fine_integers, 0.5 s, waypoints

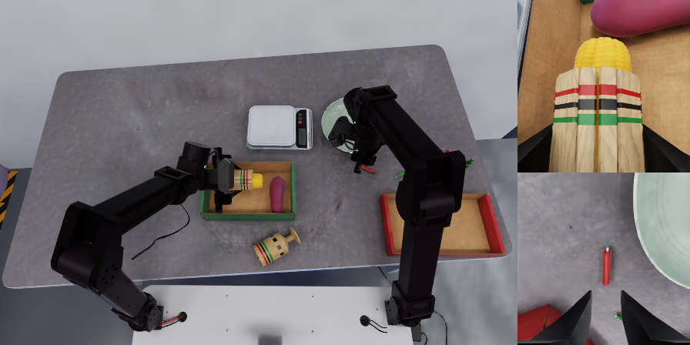R 389 -283 61, -12 -23 -96, 88 -48 1, 23. L 351 85 44, 28 -59 -76, -93 2 -36, 58. Camera 0 -14 878, 41 4 -91, -2 -100 -5
38914,-28324,6072,25650,15179,-3372,2253,35106,8550,4402,18149,-21015,9962,5773

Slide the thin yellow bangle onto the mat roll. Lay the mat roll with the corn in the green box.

38921,-28344,6018,25646,15176,-3380,2054,34743,7988,4632,17900,-20669,10140,4532
